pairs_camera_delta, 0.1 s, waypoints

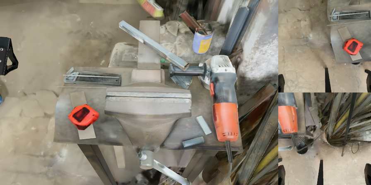R 356 72 469, 7 9 99, 99 9 -7, 96. L -296 -62 526, 6 11 99, 99 10 -7, 98. Camera 716, 0 -54 -84

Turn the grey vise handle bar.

R: position x=-91 y=+27 z=+23 rotation rx=+16.5 ry=+6.9 rz=-8.3 grip=-8 | L: position x=+28 y=+6 z=+35 rotation rx=-12.8 ry=-8.6 rz=-22.0
